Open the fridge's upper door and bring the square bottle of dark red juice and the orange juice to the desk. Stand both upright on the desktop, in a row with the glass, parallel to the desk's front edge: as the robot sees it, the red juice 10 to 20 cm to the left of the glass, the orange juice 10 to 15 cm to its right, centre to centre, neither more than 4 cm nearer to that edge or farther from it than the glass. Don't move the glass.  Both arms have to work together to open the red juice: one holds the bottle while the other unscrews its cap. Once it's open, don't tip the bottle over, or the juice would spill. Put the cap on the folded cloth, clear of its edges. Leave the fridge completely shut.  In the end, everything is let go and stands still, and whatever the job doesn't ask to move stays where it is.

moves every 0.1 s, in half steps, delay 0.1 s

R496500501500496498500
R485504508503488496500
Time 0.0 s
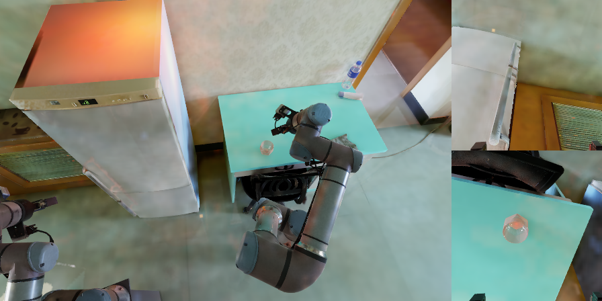C560 R563730411483589542407499464087 L327727323486588545405501468087

R465508517505474491500
R439514527510456485500
R410520535515438480500
R377528540520420475500
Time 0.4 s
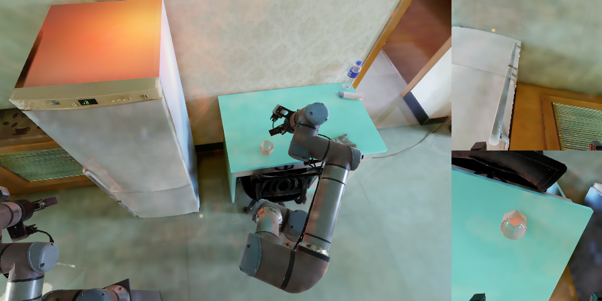C560 R559731412482589543410503456087 L327727323486588545405501468087

R342534539525404469500
R309540532531390466500
R275546516538378463500
R244552495542368462500
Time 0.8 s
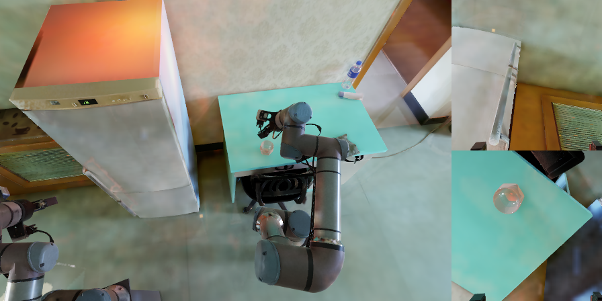C560 R542735417476587543434518427087 L327727323486588545405501468087

R294542487535396471500
R275544462539392472500
R257548433542386474500
R305540440534408479500
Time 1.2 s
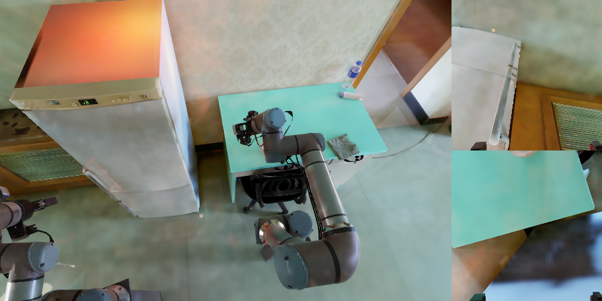C560 R511741416465584543485540409087 L327727323486588545405501468087

R279546408540398480500
R264550375546390479500
R310540390537412483500
R293546355543402484500
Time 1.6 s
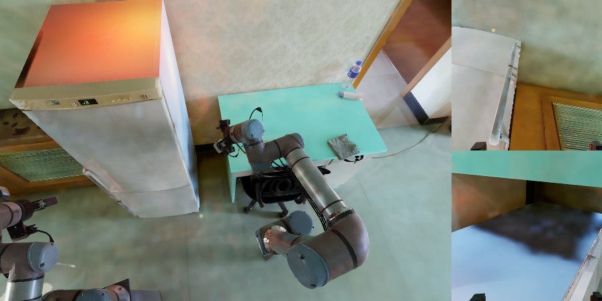C560 R484746404455580539527554420087 L327727323486588545405501468087

R290550322548396487500
R334540351538418490500
R331544319544410492500
R339544293546408493500
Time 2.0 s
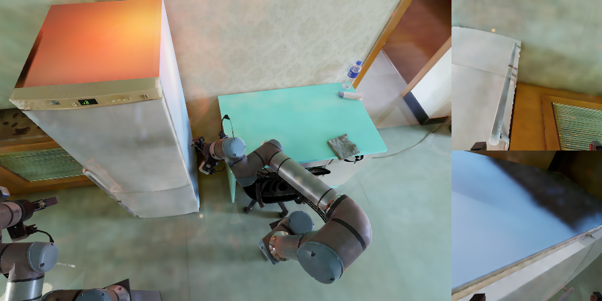C560 R462751386445576533556564447087 L327727323486588545405501468087

R376536331537428496500
R379538310539424496500
R393538302539426498500
R400538293538426500500
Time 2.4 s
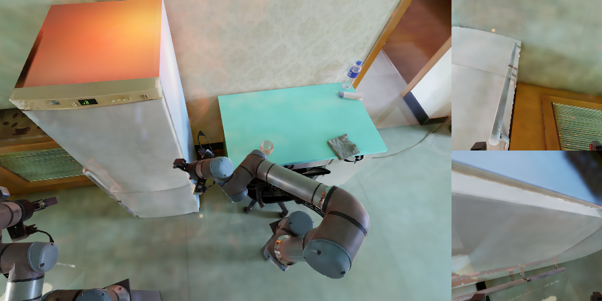C560 R447755367437573527569568475087 L327727323486588545405501468087

R415536299536430501500
R434530324530440503500
R456522366524456502500
R473516411516470502500
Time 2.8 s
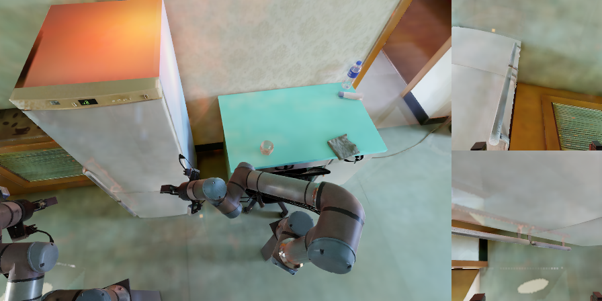C560 R436760341430569517571570509087 L327727323486588545405501468087

R485510449510484502500
R492506472504492501500
R496504487
R499502494
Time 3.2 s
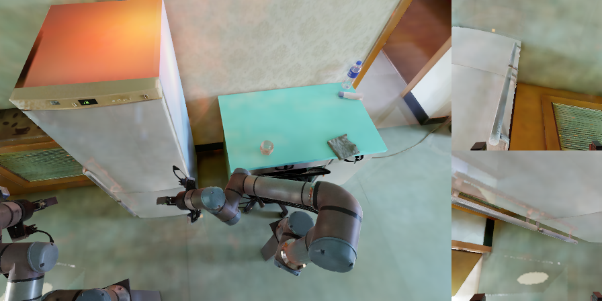C560 R434761335428568515570570516087 L327727323486588545405501468087

hold
hold
R491498505504498501500
R469490518510496502500
R431478538522492503500
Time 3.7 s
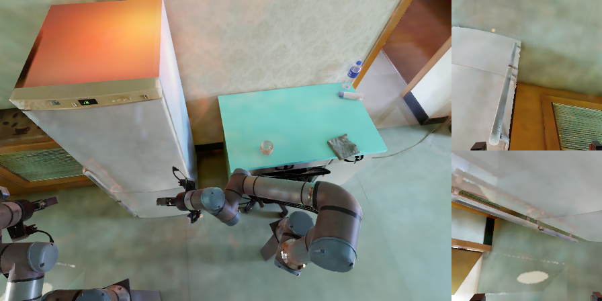C560 R433761335428568515570570517087 L327727323486588545405501468087

R385464561536490505500
R340456583551486508500
R299454599565484510500
R267460610577484512500
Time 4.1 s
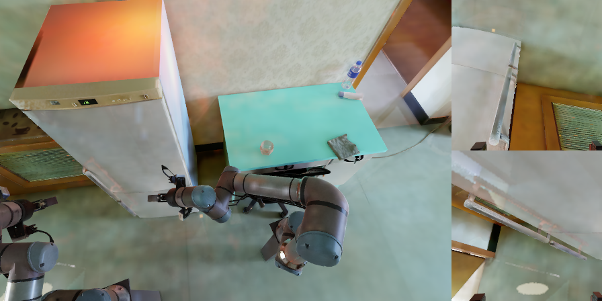C560 R419757342426563522567567532087 L327727323486588545405501468087

R313472587561488509500
R298484589568488508500
R289502585572490507500
R268520586582492506500
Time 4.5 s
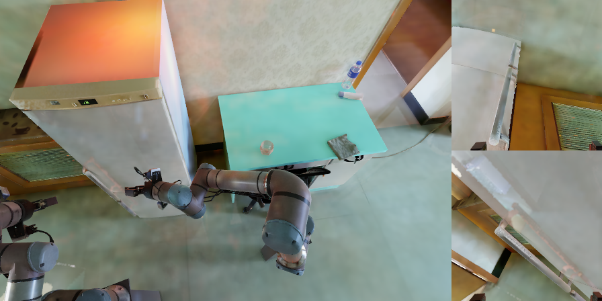C560 R393754354422552534562557554087 L327727323486588545405501468087

R261544583588494505500
R273570571590498504500
R295594556589504503500
R328612541585508503500
